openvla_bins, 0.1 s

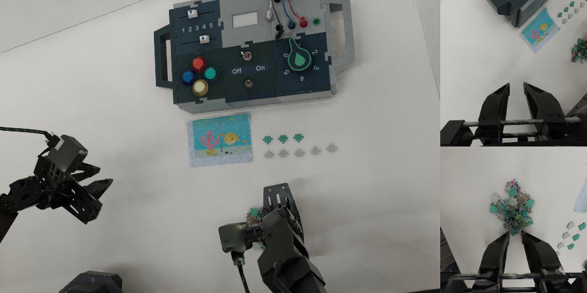R 134 148 824, 20 6 98, -20 -97 10, 23. L -235 62 824, 49 -17 85, 73 61 -30, 30. Camera 859, -29 -7 -95

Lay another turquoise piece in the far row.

129 129 129 128 128 128 83 128 128 128 128 128 128 112
